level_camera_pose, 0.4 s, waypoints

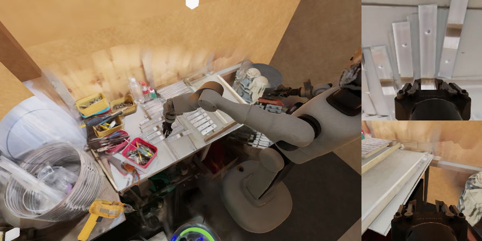R 714 929 924, -62 57 54, 65 -1 76, 45. L -122 1063 621, -23 96 -14, 51 0 -86, 33. Camera 1079, -1 81 58, 100 1 0
R679732481438557554565499576045 L469766405477596486551500414033

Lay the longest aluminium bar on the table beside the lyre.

R679732481438557554565499576046 L469752406476596486551500414000
